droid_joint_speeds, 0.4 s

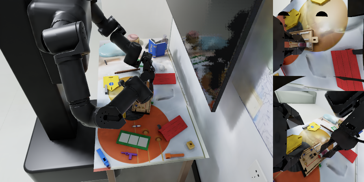R joints -13 -39 45 -112 -71 64 2, 218 3 110, -17 65 -75, 62 -52 -59, 108. L joints -26 27 -62 -97 145 -40 69, 353 44 46, -7 -29 -95, 97 -25 1, 18. Camera 194 -895 1032, 7 70 -71, 100 -9 0

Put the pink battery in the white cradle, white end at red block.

[0.00, 0.00, 0.00, 0.00, 0.00, 0.00, 0.00, 0.00, -0.02, -0.06, -0.09, 0.03, -0.13, -0.13, 0.03, 1.00]
